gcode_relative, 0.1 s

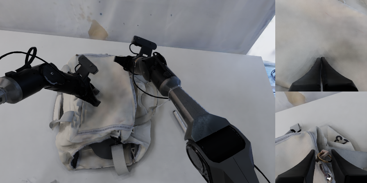R 528 62 125, 59 40 -70, 12 -90 -42, 27. L 390 171 118, 40 -30 -87, -61 -79 -1, 0. Camera 83 -32 640, 53 8 -84, 15 -99 0

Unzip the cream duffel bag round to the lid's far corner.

T1 G91 G1 X2.1 Y1.1 Z0.6 A0.0 B0.0 C0.0 S0.0
T2 G91 G1 X0.0 Y0.0 Z0.0 A0.4 B0.1 C0.0 S0.0
